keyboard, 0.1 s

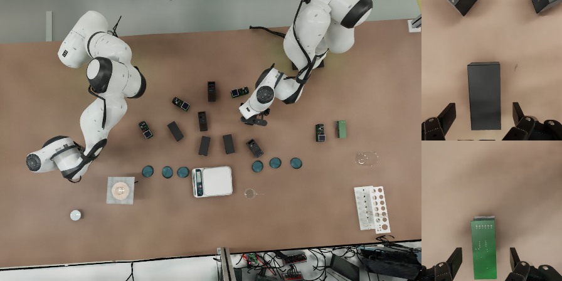R -648 1470 76, 7 99 11, 89 -1 -46, 69. L 216 1475 307, -1 100 3, -98 -1 20, 77. Camera 1525, 0 99 11, 100 0 0

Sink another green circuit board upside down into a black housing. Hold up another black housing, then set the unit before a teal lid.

R> f3 w1 x1 L> f2
